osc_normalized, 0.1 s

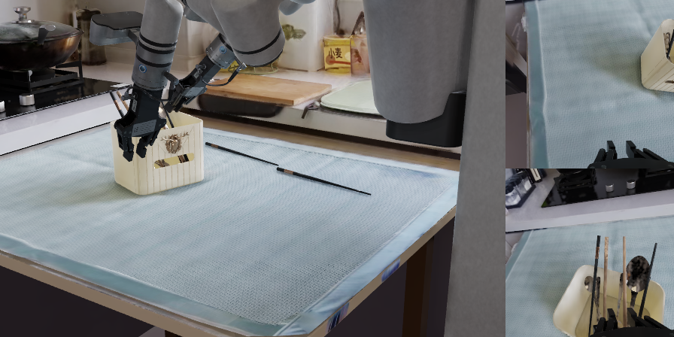R 494 70 163, 65 20 -73, 10 -98 -18, 20. L 370 327 153, 37 -8 -92, -20 -98 1, 20. Camera -435 1183 511, 52 -79 -32, -84 -55 -1

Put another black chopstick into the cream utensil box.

[-0.088, -0.047, -0.005, -0.001, 0.085, -0.007, 0.36, 0.000, 0.000, 0.000, 0.000, 0.000, 0.000, 0.36]
